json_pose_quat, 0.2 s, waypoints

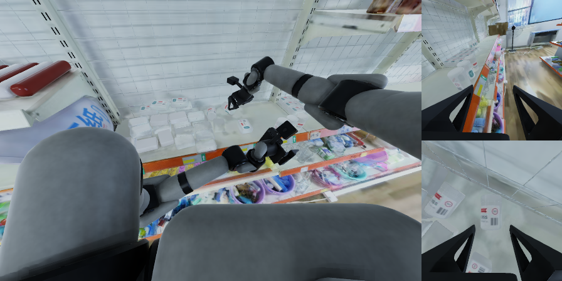R 677 -70 54, 38 31 -87, 64 -77 1, 68. L 399 -233 69, 38 -91 -16, -92 -36 -14, 77. Base. Camera 64 62 434, 69 -1 -72, -1 -100 1
{"right": {"position": [0.677, -0.070, 0.054], "rotation": [0.084, -0.909, -0.329, -0.241], "gripper": 0.068}, "left": {"position": [0.399, -0.233, 0.069], "rotation": [0.320, 0.603, -0.468, 0.561], "gripper": 0.077}, "base": [0.000, 0.000, 0.000]}

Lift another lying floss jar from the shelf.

{"right": {"position": [0.683, -0.064, 0.040], "rotation": [0.082, -0.909, -0.331, -0.240]}, "left": {"rotation": [0.321, 0.603, -0.468, 0.561], "gripper": 0.078}}
